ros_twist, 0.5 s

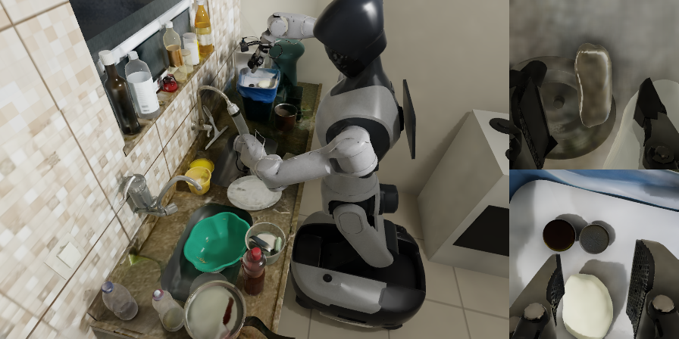R 505 -437 403, 44 19 -88, 41 -91 0, 41. L 399 -66 28, -7 -30 -95, -98 21 0, 49. Camera 136 983 1129, 17 -69 -71, -97 -25 1

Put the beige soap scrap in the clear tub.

right_twist: {linear: {x: 0.000, y: 0.000, z: 0.000}, angular: {x: 0.00, y: 0.00, z: 0.00}}
right_gripper: {position: 0.042}
left_twist: {linear: {x: 0.001, y: -0.001, z: -0.024}, angular: {x: 0.01, y: 0.00, z: 0.00}}
left_gripper: {position: 0.007}
